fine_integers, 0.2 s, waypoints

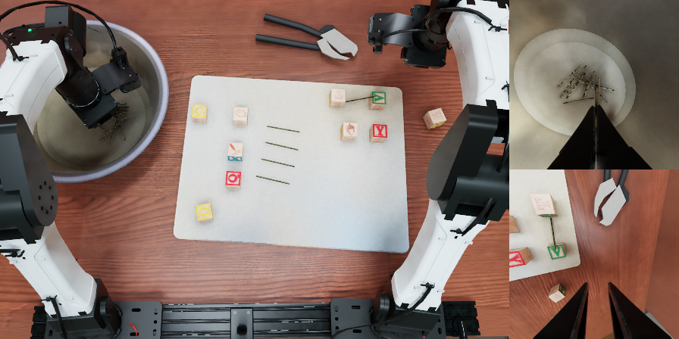R 488 -317 135, 31 -4 -95, 94 -12 32, 26. L 383 279 71, 4 -2 -100, -77 -64 -2, 3. Camera 16 -7 856, 31 -1 -95, -1 -100 1
48802,-31699,13455,21625,19080,3111,2554,38295,27877,7086,28446,-13306,644,336

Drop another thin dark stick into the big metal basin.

48888,-31712,13564,21686,19077,3145,2678,37849,22691,13717,27053,-15844,888,2752
